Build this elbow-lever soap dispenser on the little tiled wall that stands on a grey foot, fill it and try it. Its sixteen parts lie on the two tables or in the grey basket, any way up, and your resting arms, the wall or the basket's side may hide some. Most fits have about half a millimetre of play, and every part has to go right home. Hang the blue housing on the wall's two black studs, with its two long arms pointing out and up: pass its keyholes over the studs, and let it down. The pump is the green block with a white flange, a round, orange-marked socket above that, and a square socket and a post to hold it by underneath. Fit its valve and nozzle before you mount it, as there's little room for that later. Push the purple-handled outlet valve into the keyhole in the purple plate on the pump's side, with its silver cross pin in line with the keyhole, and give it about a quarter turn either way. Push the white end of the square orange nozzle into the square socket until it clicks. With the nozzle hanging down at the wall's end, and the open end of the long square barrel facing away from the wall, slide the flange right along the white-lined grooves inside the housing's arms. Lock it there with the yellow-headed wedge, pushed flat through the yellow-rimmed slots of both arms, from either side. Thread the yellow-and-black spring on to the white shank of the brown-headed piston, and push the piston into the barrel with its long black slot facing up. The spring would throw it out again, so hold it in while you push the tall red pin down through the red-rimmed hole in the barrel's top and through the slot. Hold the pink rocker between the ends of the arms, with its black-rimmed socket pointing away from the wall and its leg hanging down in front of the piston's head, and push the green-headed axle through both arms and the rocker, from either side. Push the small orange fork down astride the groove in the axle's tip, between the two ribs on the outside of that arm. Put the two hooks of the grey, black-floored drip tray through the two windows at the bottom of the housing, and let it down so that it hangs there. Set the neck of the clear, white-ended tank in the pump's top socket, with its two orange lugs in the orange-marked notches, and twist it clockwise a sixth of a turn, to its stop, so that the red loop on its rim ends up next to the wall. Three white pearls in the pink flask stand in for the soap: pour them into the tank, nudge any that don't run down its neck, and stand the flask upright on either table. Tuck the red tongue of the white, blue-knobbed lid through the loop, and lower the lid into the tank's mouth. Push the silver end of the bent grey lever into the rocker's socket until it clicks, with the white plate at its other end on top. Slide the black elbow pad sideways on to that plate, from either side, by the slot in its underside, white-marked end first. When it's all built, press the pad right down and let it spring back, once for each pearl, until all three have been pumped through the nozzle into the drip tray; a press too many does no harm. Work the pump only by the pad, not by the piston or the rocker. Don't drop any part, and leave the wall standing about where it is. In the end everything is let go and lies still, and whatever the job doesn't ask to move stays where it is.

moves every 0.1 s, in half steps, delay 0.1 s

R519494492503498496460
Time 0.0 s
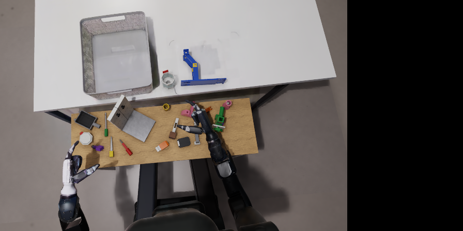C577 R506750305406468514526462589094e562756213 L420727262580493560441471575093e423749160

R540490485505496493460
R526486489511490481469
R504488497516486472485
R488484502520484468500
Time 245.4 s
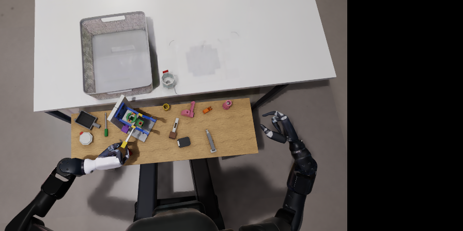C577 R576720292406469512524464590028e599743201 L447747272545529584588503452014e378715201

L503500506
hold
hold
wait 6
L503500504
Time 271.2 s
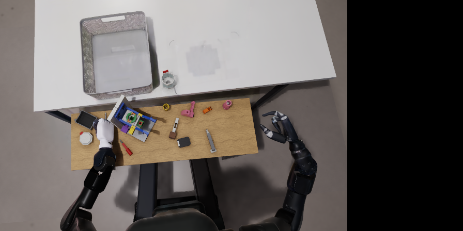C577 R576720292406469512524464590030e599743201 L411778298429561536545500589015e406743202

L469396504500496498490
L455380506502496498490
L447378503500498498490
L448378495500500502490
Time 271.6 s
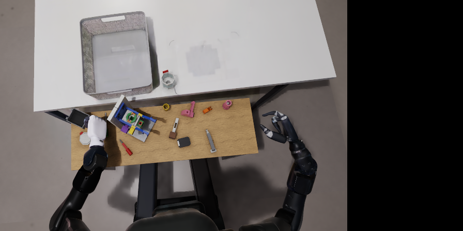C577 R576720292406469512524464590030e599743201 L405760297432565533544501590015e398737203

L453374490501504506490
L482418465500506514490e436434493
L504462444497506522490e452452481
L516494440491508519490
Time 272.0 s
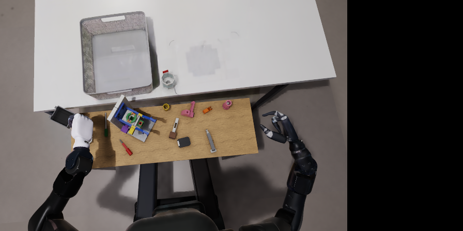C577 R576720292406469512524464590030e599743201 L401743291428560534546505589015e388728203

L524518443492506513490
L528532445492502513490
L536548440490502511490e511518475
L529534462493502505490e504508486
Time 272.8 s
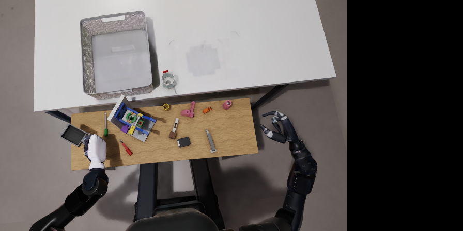C577 R576720292406469512524464590030e599743201 L412753273422552534548515587015e390732194

L536528460
L539524453
L552532444501502496490
L536526460
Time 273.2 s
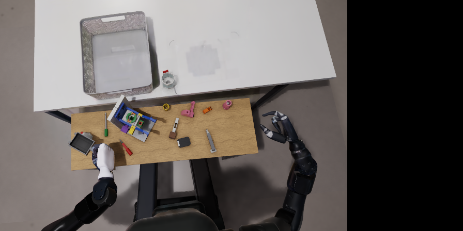C577 R576720292406469512524464590030e599743201 L418756266422552535548514587015e394737189

L538522461499500494490e542532455
L548514456503498494490e556540447
L564522444501498490490
L542520461497500494490
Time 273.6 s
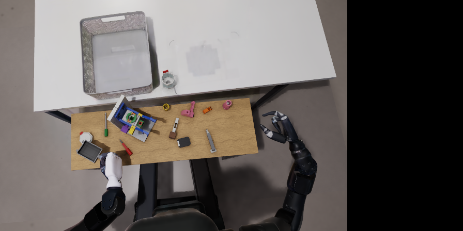C577 R576720292406469512524464590030e599743201 L428760258423553536548510587015e403743180

L545518468499498492490
L555510467505496491490e569530453
L572516459504496486490e587532439
L551516469499498490490
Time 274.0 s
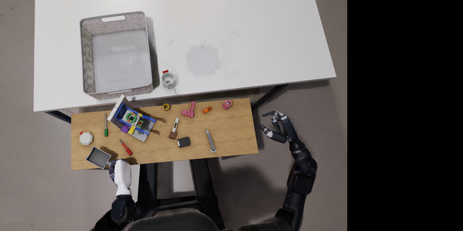C577 R576720292406469512524464590030e599743201 L437762252425556536547505588015e414748173

L550518491499498492490
L559516510505496493490
L576518516505496491490e589528500
L570520532503498492490e582524517
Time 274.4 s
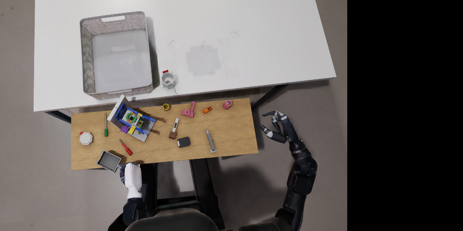C577 R576720292406469512524464590030e599743201 L446764251427558536545502589015e424752170

L559524544499496494490
L549520557
L531506542
L530504544
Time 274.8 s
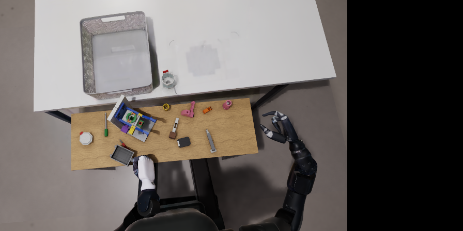C577 R576720292406469512524464590030e599743201 L458770259428560534544502590015e438756177

L537508553503498496490
L548510563
L534502545
L537502541500502498490
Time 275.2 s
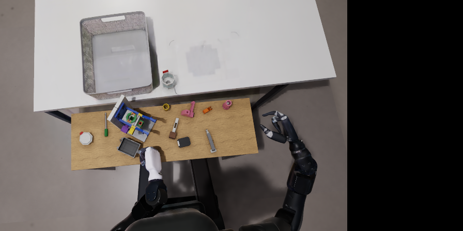C577 R576720292406469512524464590030e599743201 L464772268428561534543501590015e445757185

L546506547
L559506556499502496490
L541500540
L544498536504502499490e520494547
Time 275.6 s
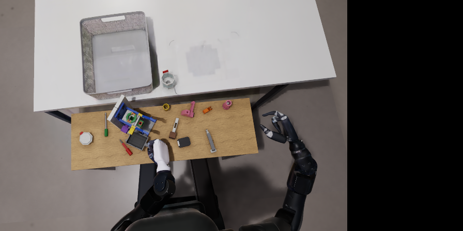C577 R576720292406469512524464590030e599743201 L473774276429562533544502590015e452757193

L550502533e522492549
L554502534504504503490
L547496528504504503490
L521498527
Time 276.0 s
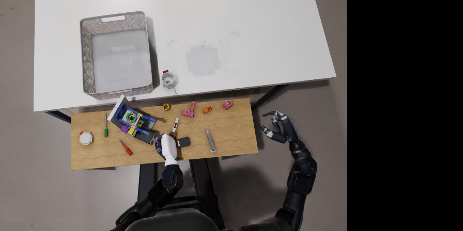C577 R576720292406469512524464590030e599743201 L479776281429561534544501590015e455756199

L502496529504504503490e485494536
L495496525e475494535
L485494522
L482496514
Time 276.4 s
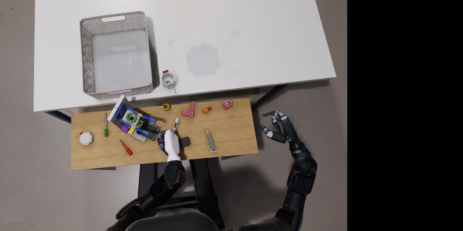C577 R576720292406469512524464590030e599743201 L481775286429560537546500589015e455755205

L483496510
L483498510
L483496510
L485498508
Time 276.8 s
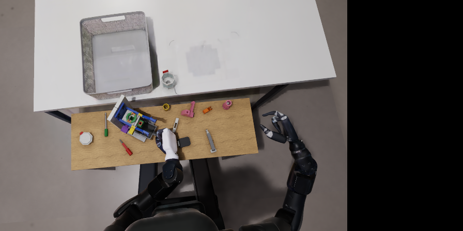C577 R576720292406469512524464590030e599743201 L478775287429560537546501589015e453754206

L491498507
L495498505
L499498504
hold
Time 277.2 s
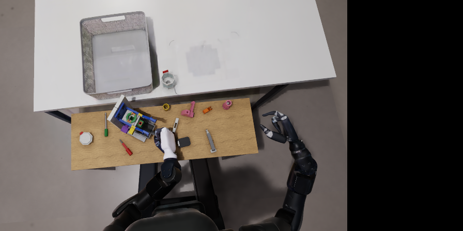C577 R576720292406469512524464590030e599743201 L477775288429560537546500589015e451754206

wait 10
L491500505502504500490
L483500510504506501490
L474498511
L477498509
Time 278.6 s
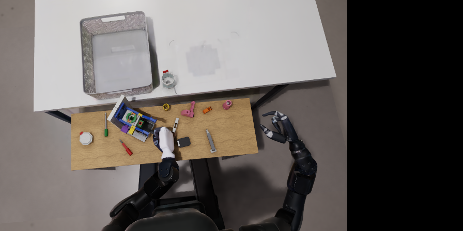C577 R576720292406469512524464590030e599743201 L475775289430559540549500587015e449754207

L487496508
L489498507
L489498507
L487498506
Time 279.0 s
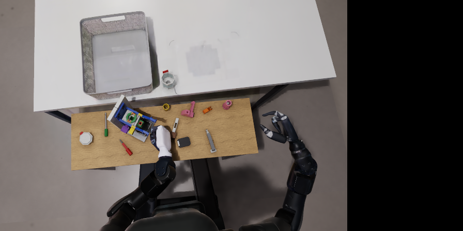C577 R576720292406469512524464590030e599743201 L472775290430559540549499587015e447754207

L487498506
L489498507
L491498505
L496498503
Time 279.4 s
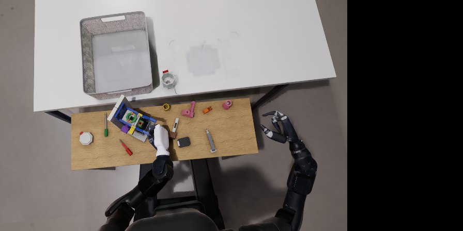C577 R576720292406469512524464590030e599743201 L470775291430559540549499587015e445754208

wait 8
L498500502
L496498503
L494498503
L494500501
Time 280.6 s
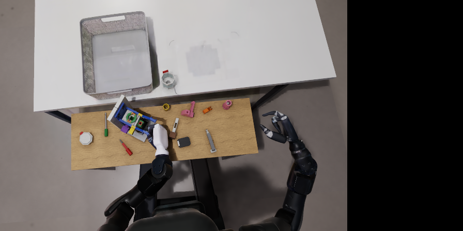C577 R576720292406469512524464590030e599743201 L470775292430559540548499587015e445754208

L494502497
L495504493
L493504493
L493504493
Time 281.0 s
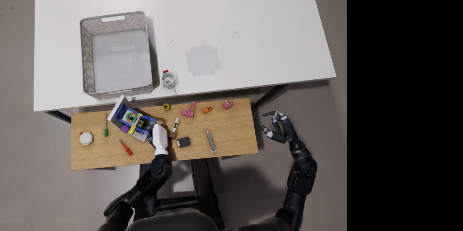C577 R576720292406469512524464590030e599743201 L469775292430559540549498587015e444754208

L495502495
L498502498
L500500500
L502500502
L498502502
L494502503
L494502503
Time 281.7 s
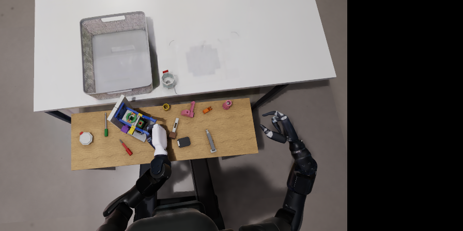C577 R576720292406469512524464590030e599743201 L469775292430559540549499587015e444754208

L493502505
L496500503
hold
hold
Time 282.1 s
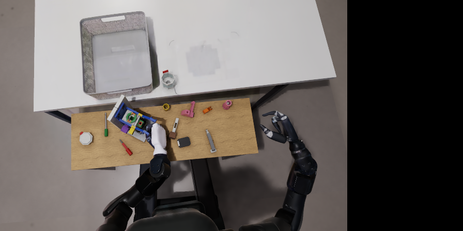C577 R576720292406469512524464590030e599743201 L468775292430559540549499587015e443754208

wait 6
L500504498
L500508498
L500512498
L501512496
L501512496
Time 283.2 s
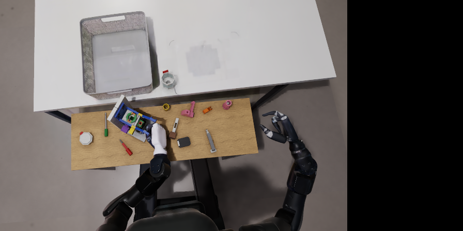C577 R576720292406469512524464590030e599743201 L468776293430559540549499587015e443754208

L500514498
L500510498
L501506496
L501502496
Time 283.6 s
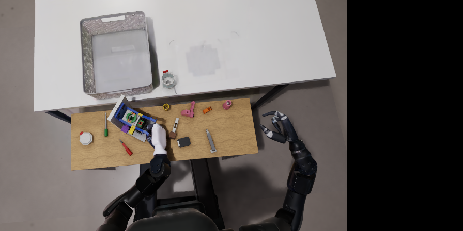C577 R576720292406469512524464590030e599743201 L468777293430559540549499587015e443754208

L500502498
L501504496
L501502496
hold
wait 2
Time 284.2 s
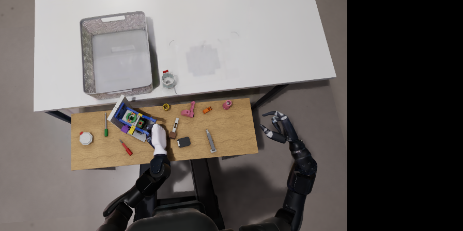C577 R576720292406469512524464590030e599743201 L468777292430559540549499587015e443754208

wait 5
L500502500500500500521
L500502500500500500521
L500502500500500500512
L500498502500500500505
hold
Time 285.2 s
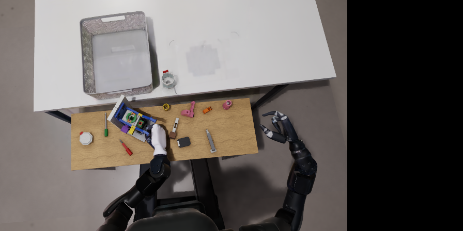C577 R576720292406469512524464590030e599743201 L468778292430559540549499587025e444754208

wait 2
L506488497
L511476493
L522460489
L528448488
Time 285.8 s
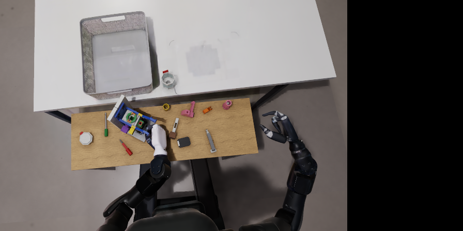C577 R576720292406469512524464590030e599743201 L469774291429559539548500588025e444754208

L523464493
L512484500
hold
hold
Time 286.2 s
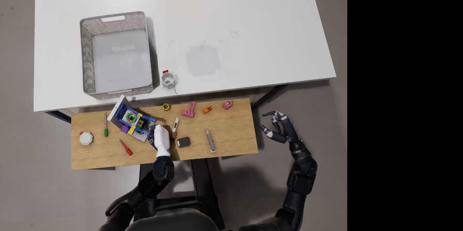C577 R576720292406469512524464590030e599743201 L472770290430559540548499588025e446754208

hold
hold
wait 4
R511502493499498496513 L520488485499500496500
R520506485499494492513 L539478469495500493500
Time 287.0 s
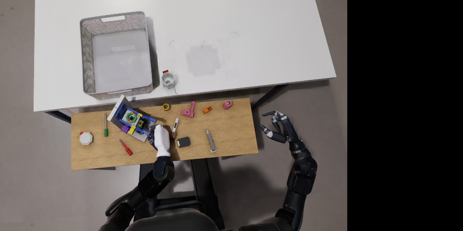C577 R576720291406469511523464591034e599742201 L472769289429559539548500588025e447754208

R491518489498488484508 L529486464490498483500
R458532494493484477500 L507504465485494476500
R448528497495484479500 L490512470487492478500e515508462
R448520497499486480500e490508517 L486512470487492478500e516508458
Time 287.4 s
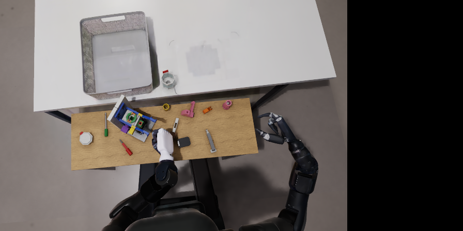C577 R571726289402481503510465593039e601741202 L475767283436569533546500589025e450755204

R442524496499486478500e487510518 L489512464485494474500
R440522496500484484500 L488508468487494476500
R440524496500484482500 L482506465487494476500
R440526496501484476500 L479506461487494474500
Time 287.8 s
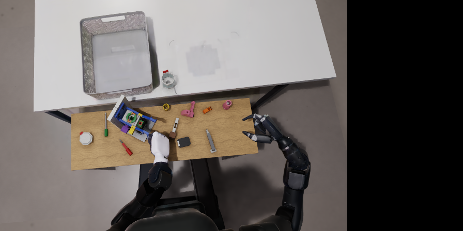C577 R560732289400497494495466594039e600742205 L474769277449583524544501590025e451756199

R448518495501486480500 L476504467491492481500
R448518495503486480500 L475502464491492479500
R443526492503484474500 L477500459490494470500
R452516494503488480500 L474500468493494479500
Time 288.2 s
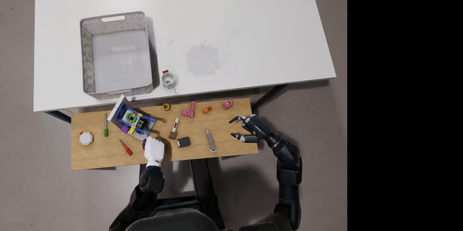C577 R548738286403514482479469592039e599742208 L471768270465592517541499591025e448757193

R454512494507488481500 L472500470493494477500
R443524490508484473500 L475498464492494467500
R459514492504488482500 L471500474495494479500
R464506499508490483500 L471502478497492479500
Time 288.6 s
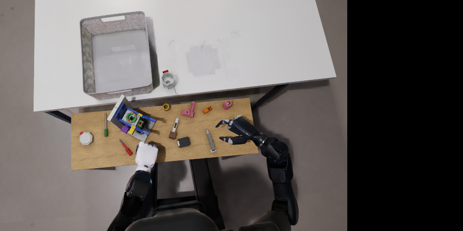C577 R539742284408529474466469589039e597743212 L467768265480597513539496592025e443757188

R454524496510488471500 L477500477496494467500
R443526492512484467500 L466496481497490463500e448494467
R444520496516486470500 L461496487497488465500
R448518499516486472500 L462494497500488468500
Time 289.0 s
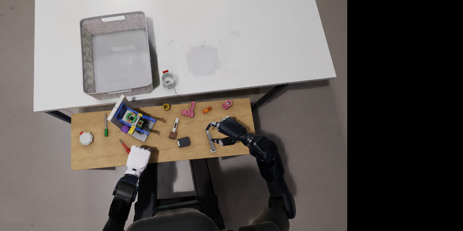C577 R530750283420552470451473583039e595744217 L464767261505599509534490593025e437756183

R450518499516484472500 L462494501501486466500
R453518504518486470500 L459492505499484466500
R453518506520486470500 L455492508499484466500
R455516506520486472500 L454486510501484466500e460488481
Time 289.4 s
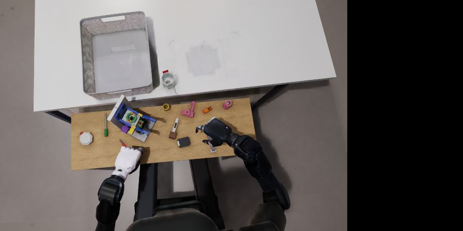C577 R522757282438572469437478574039e590745224 L460764262530595510524482595025e430755179

R457516504520486474500 L452484510501482466500e464488479
R461514507520486474500 L452480510502482468500
R461516505520486474500e479494539 L452476510505484466500
R463514507522486475500e481492540 L452470510505484466500
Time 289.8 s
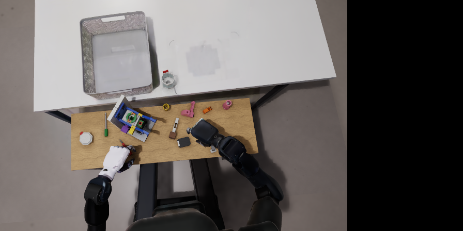C577 R514763282458587474425484565039e585745230 L453760264553583516510476596025e425753176

R472510514524488473500 L448470509504484468500
R474510515524486473500 L451464507509484467500
R467514506522484475500 L449462505509484467500
R471514508524486475500 L449460503509484467500
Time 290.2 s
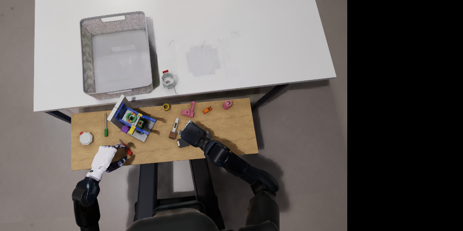C577 R510766283476596485418489556039e581745235 L446753265568569523497471596026e423752173

R473516506522484475500 L447458503510484467500
R475514505521484477500e476496525 L445456501512486467500
R477510507523484477500 L445456501510486467500
R478504511525486477500 L442456498510484467500
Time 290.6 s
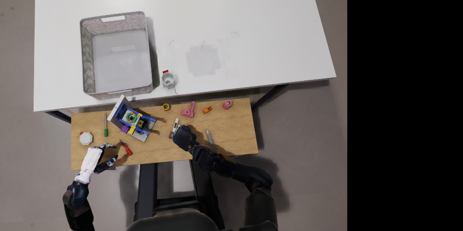C577 R505770283498600501410498543039e576745238 L437743266582545534480466592026e423752171

R478504511526486475500 L440454496512484467500
R475504505525484477500 L436454493514486468500
R477500507525484479500 L437454491514486468500
R485498506514490488500 L456474494507488481500
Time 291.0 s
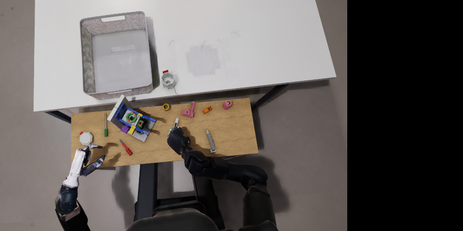C577 R502771285514597521406506534039e572744241 L427733265587521544465464587026e423752170

R485496506515492490500e489490521 L457474492507488481500
R483494506522488485500e487490522 L447462489512488473500
R489494509518492488500 L451474491509488479500
R488490511515494490500 L455478490506490483500
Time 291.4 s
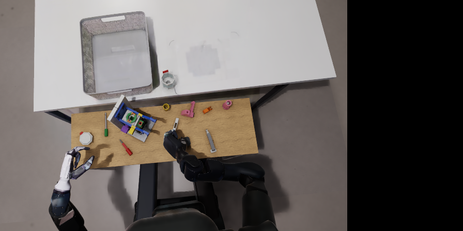C577 R499771286520592533405510528039e570744244 L419727263586507550456464582026e423752170

R488496502516490488500 L455474488509490481500
R486496500515490490500 L455476490509490481500
R490496503513494494500 L463482491506492485500
R484494502517490490500 L478492495501494490500
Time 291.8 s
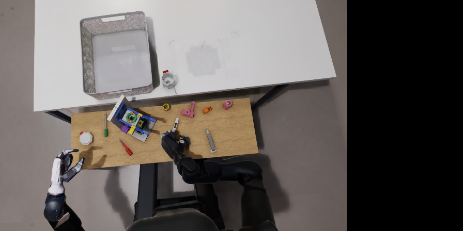C577 R498770286524587543404514524039e568743245 L413722261585494553449464578026e424752170

R478494501524484485500e487492518 L488498498
R484496502515490492500e490490517 L492500499
R493500507506498499500 L492500499
R497506508 L492498499
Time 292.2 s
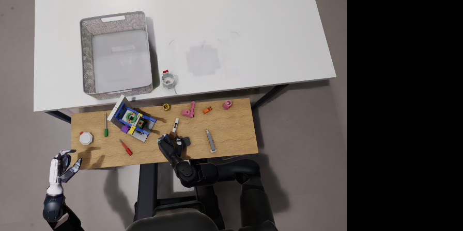C577 R495770286526580554404518519039e567743247 L412722261584493554447465578026e424752170

R498514502 L496500499
R498516500
R498516498502500500500
R500514498
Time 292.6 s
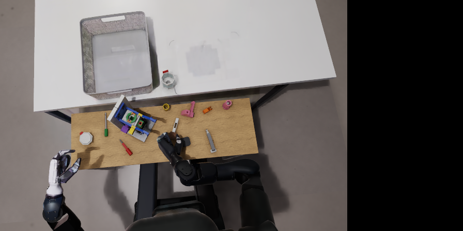C577 R494772287526579555404518520039e566743246 L411722261584492554446466577026e424752170

R501510496
R500504498
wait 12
R500512500
R500522500
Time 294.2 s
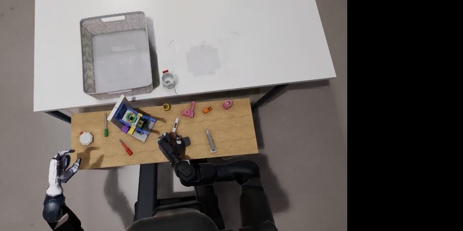C577 R494774286525579555403517519040e566743245 L411722261583492555446466577026e424752170

R502526498
R502522498
R500516500498500500500
R500514500
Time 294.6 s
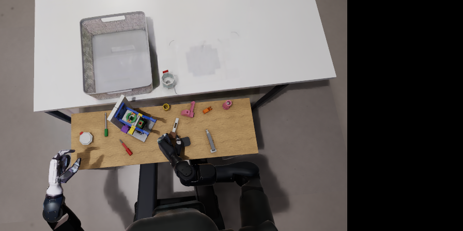C577 R494778286526579555404518519040e566744244 L411722261583492555446466577026e424752170

R500514500
R500516498
R502516498
R502510498
